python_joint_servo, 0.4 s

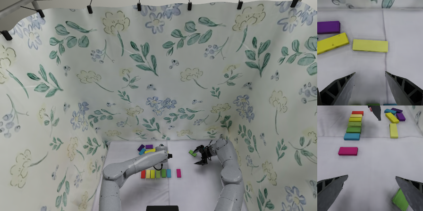R joints -20 -55 -20 -26 61 -27 77, 494 -237 85, 1 71 -71, 100 -1 0, 78. L joints 21 -74 5 -73 -133 20 63, 511 1 67, 37 0 -93, 0 -100 0, 49. Camera -40 -7 1254, 68 2 -73, 0 -100 -3
right.servo_j([-0.346, -0.966, -0.342, -0.448, 1.067, -0.467, 1.340])
right.gripper.move(0.078)
left.servo_j([0.359, -1.293, 0.079, -1.278, -2.326, 0.357, 1.105])
left.gripper.move(0.049)

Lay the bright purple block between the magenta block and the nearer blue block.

left.servo_j([0.345, -1.238, 0.059, -1.170, -2.274, 0.463, 0.997])
left.gripper.move(0.056)
